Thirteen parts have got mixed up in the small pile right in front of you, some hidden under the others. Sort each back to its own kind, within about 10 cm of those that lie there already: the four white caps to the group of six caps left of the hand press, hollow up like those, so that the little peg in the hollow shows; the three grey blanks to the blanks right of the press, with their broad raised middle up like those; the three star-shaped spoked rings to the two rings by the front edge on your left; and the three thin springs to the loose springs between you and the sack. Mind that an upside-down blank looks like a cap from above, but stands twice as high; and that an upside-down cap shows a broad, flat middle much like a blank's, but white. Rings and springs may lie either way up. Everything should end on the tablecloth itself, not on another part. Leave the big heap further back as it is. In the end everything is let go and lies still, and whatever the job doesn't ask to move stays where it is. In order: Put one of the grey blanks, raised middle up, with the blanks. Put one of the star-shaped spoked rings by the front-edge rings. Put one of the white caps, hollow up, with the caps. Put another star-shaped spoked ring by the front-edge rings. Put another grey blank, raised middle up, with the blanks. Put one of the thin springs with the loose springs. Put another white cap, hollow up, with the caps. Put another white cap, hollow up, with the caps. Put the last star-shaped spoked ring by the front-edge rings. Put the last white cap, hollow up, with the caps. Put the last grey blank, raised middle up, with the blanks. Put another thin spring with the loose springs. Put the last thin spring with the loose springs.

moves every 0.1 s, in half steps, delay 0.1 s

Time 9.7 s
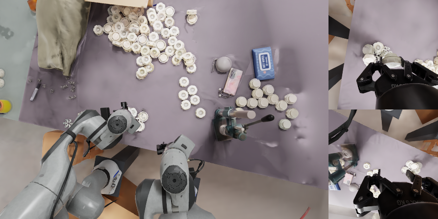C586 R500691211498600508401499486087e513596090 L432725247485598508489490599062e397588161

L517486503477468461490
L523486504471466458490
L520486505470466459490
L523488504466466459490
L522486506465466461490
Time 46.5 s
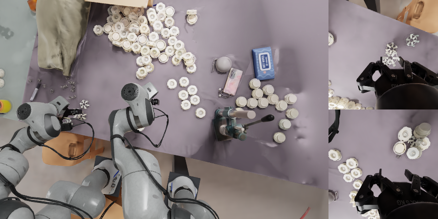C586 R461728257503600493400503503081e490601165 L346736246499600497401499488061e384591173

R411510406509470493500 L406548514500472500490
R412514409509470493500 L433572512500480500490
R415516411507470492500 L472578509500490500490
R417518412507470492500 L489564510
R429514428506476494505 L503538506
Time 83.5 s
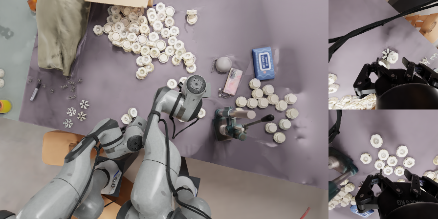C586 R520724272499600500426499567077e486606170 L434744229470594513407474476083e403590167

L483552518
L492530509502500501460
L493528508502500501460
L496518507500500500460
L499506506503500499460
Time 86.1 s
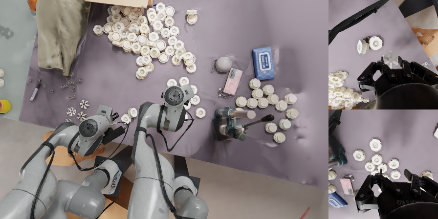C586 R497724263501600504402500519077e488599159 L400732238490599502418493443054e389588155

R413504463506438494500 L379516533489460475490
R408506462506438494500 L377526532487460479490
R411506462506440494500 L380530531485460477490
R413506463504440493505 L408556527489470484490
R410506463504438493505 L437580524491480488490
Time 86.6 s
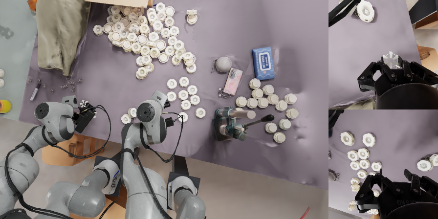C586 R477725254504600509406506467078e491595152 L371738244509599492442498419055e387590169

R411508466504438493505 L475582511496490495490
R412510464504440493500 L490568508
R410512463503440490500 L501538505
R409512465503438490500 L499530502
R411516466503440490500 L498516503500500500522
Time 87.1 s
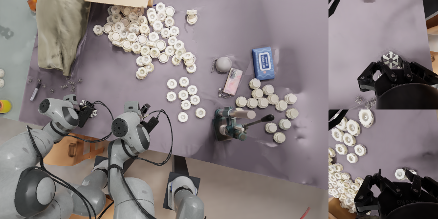C586 R453728244506599513440514421084e488595149 L366754246513599489447498415055e391597190

R410518468504440489500 L499506502500500500522
R412518469503440488500 L499498502500500500522
R410516468503440488500 L500500500500500500515
R426514475502452489500 L498500499500500500506
R439512481502462492500
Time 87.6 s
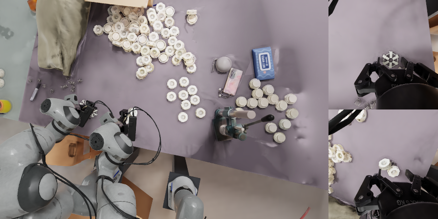C586 R431733235508598518492519402084e480598148 L366756246513599489447498415077e391598192

R455508485501470494500
R465506489500476496500
R481500496501488498500
R493498500
R499496502
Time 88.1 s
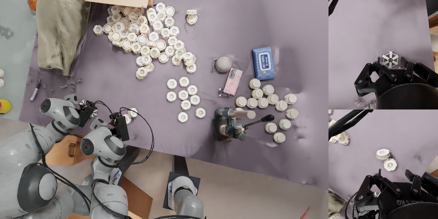C586 R422735232509597520513519403084e475600147 L365756246513599489447498415076e391598192

hold
R497498498
R497498498
hold
hold
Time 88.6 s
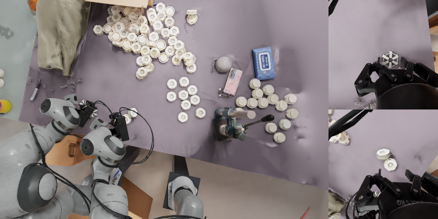C586 R422735232509597521513520403084e475601148 L365756246513599489447498415076e391598192

hold
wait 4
R501524505500496500500 L499476502
R503550511500490500500 L499452502
R504572516500490500500 L500416500504500505500
R500576516499494502500 L500400496507500509500
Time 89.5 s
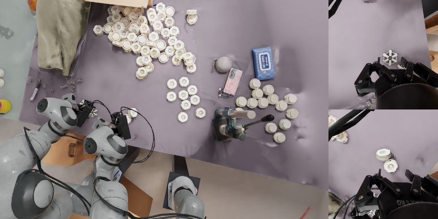C586 R423741233508597521517520403084e473602150 L365749247512599490447498415076e390595186

R497556512 L504410493506498510500
R499544513 L500426493505498508500
R499532509500498500460 L497454498503500506500
R498528508500498500460 L501468498
R497516505500500500460 L502486497
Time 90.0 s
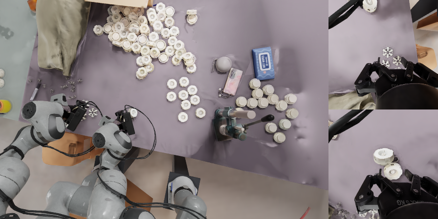C586 R423754236507598521520519404076e466609155 L365730246506600496447500415076e384588163

R498506503500500500460
R499500502500500500460
R500502500500500500460
R500502500500500500460
hold
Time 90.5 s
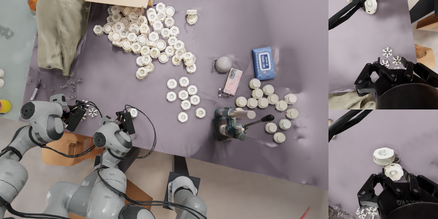C586 R423755236507598521519520404063e466610156 L365729246506600496447500415076e383588161

R500476500
R499450502
R503414499
R506402497
R506424497
R504452498
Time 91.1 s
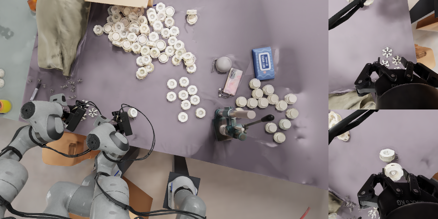C586 R423736236506598521520520404063e474603152 L365729246506600496447499415076e383588161

R503484499
R502496501
hold
hold
R529496506499508502490
R556492512498516503490
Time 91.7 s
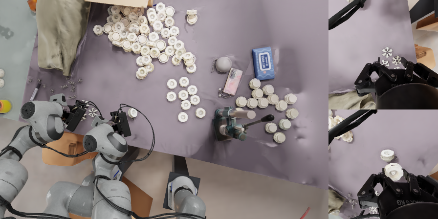C586 R424735237506598521517520403063e479599151 L365729246506600496447499415076e383588161

R597488520493524508490 L512498500500514500500
R615488521493530512490 L525496501500526500500
R627494524493534512490 L544494500500542500500
R623498524494534510490 L551492500501552498500
R619504523492534509490 L557494498502556497500
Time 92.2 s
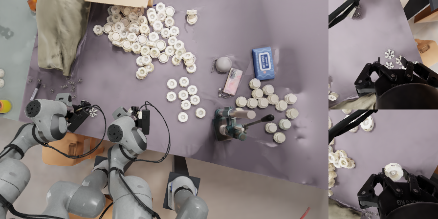C586 R454733243504599514487514402063e490596153 L373728247505600494425499434076e384588160

R620506524489532510490 L557496498500558496500
R623512524489532510490 L557496498499558497500
R620514524490534508490 L557496501499558497500
R618522525491534507490 L557496501500558496505
R618530525490534506490 L556500500500558496505
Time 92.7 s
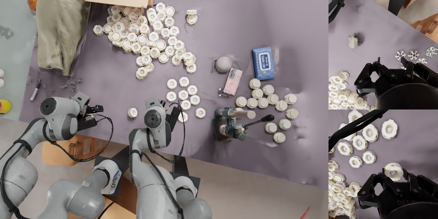C586 R483736249499600506459505409063e497596158 L387728247503600492403502478076e385588160

R587554521492524505490 L556500500500558496505
R555576516495514504490 L557502501499558495500
R516582509499506502490 L556504503499558495500
R505568508 L556506503499556495500
R497538505 L556506503499556495500
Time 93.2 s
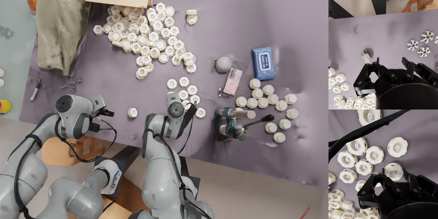C586 R501752252498600501444500417063e495603171 L401728247502599489405506532082e388588163

R496526502 L557506501500558493500
R498514503499502502515 L556508503500558493500
R498506503500502500515 L556510500500558493500
R498500503500500500515 L556510503498558492500
R500500500500500500509 L555512505498556492500
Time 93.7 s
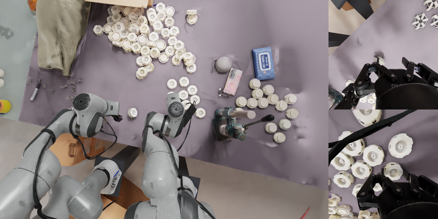C586 R500756252497600501444499417073e493606175 L416730247501599487436510576082e394589167

L555512505498556492505
L554512504500554493505
L545510503499544495505
L534510501499536495500
L524508503499526495500
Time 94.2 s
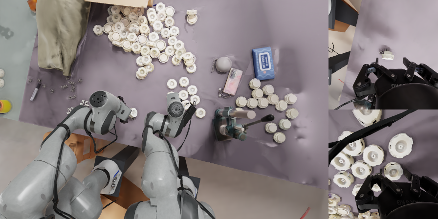C586 R500756252497600501444499417077e493606175 L430733248500599485479514597087e400590172

L521504500500520496500
L511502502501512498500
hold
hold
hold
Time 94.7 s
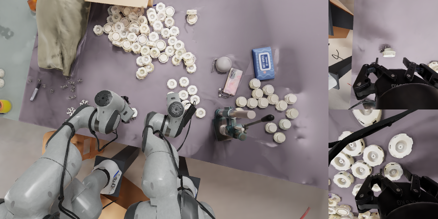C586 R500756252497600501444499417077e494605174 L433734248501599485491515598087e403591175

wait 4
R500476500 L499524497
R500450500 L500546493
R499412497 L502568492
R501396494497500498500 L505568491
R503406495 L504552493
R502424497 L501540494
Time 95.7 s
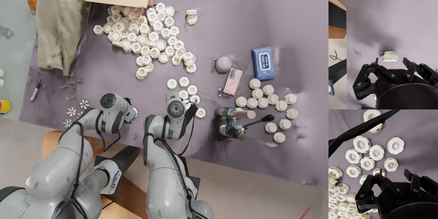C586 R500739253497600501444499417077e499598164 L433747246500599485491515599087e409595181

R501452498 L502528497500500500460
R499466497 L502526497500500500460
R499484497 L503514499500500500460
R501496498 L503504502501500498460
L503496502499500497460
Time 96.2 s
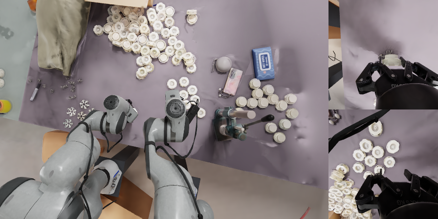C586 R500729253498600501444499417077e504594157 L433753246500599485492515599065e413598185

L501498498498500499460
L501500498500500500460
L503500499500500500460
L503482499
L499466497
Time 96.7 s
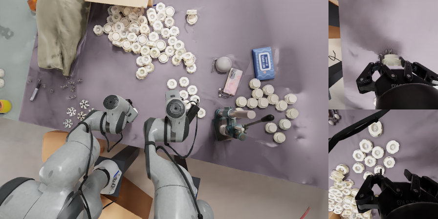C586 R500729252498600500444499417077e504594157 L433752246501599485492515599064e411597184

L498446499
L495444497
L498458496
L499472497
L498490499
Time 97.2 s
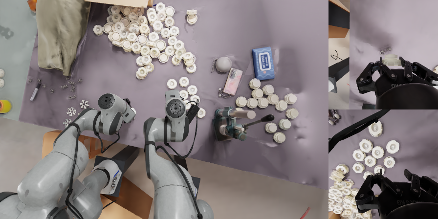C586 R500729252498600500444499417077e504594157 L433741246501599485492515599064e406593177

hold
hold
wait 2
L503496506497488498490
L506494513493476496490
L514488524487462495490
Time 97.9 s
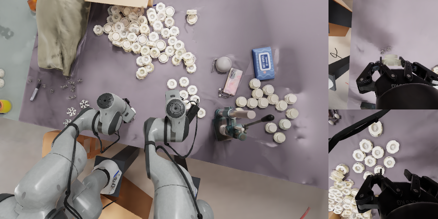C586 R500729252498600500444499417077e504594157 L434739247503599483483517597064e406593178

L515488530484452495490
R487496506504512505500 L518486532480448495490
R477492512509524512500 L518486532480448495490
R461486519515538523500 L517488533477450496490
R455486518517546531500 L519488534476450497490
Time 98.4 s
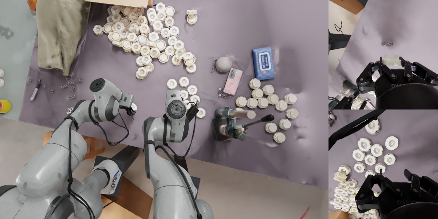C586 R497728255492600505433499425077e504594157 L437736253516595472446532578064e408595183

R453486521516548535500 L517488533475450499490
R453490521514548536500 L519488534474450501490
R449490523512548539505 L520488533471452502490
R449490523511546541505 L519492534469452501490
R453494525507544543500 L518492536468454502490
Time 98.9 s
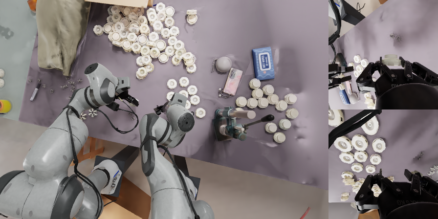C586 R483724261465590528410476465082e504593156 L442733262532586460416545530064e411602194

R454496526504544544500 L518492536467454504490
R452496527501542545500 L520490537465456508490
R453496525500540547500 L520492537464458507490
R453498525498536550500 L518494536463458508490
R456500527497534552500 L517496538463458508490
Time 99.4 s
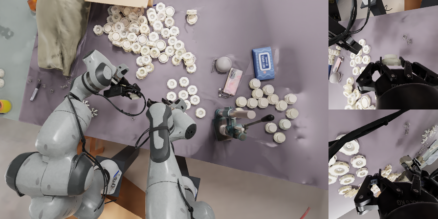C586 R471723267444570545422438499082e501595160 L446731270544574450411539479064e413612206

R455502525493532552500 L518496536463462508490
R454504524491530551500 L521496535462464510490
R458504520493522544505 L517496531467472509490
R467504517494518538505 L514496527474478505490
R480504511493512528500 L511496520479484504490
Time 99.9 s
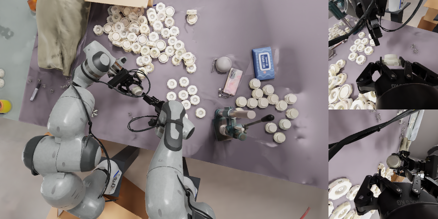C586 R460723273432546557457412519087e499599167 L449731277554562443419519444064e412623215

R483502506495508520500 L509498517485488503490
R492502502497504510500 L507500509493494500490
L504498505
hold
hold
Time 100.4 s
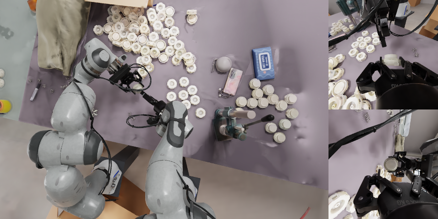C586 R458724274430541558466409523087e498601169 L450731279555559442422513439064e412626218

hold
hold
hold
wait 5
R477512515501498503500
R457524530501496505500
